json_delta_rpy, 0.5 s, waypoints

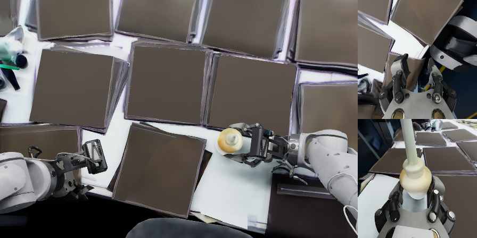R 407 -68 61, -4 96 -26, 100 4 0, 66. L 249 250 139, 21 -36 -91, -87 -50 0, 48. Camera 190 16 1284, 20 4 -98, 19 -98 0

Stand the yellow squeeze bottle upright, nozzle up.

{"right": {"position": {"x": 0.9, "y": 1.8, "z": -6.6}, "rotation": {"roll": 0.5, "pitch": 0.1, "yaw": -0.1}, "grip": 0.42}, "left": {"position": {"x": 0.1, "y": 0.0, "z": -0.1}, "grip": 0.40}}
